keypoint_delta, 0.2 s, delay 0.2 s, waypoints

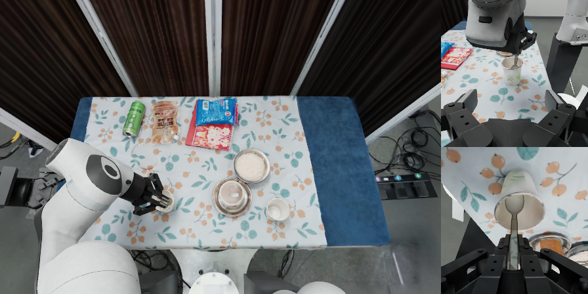R -166 759 135, 53 83 -17, 29 1 96, 9. L -402 702 140, 91 42 1, 1 0 -100, 85. Camera 882, 1 92 39, 100 -2 0

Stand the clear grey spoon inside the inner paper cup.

R498509507492499471510499530 L500501500501498506500498497
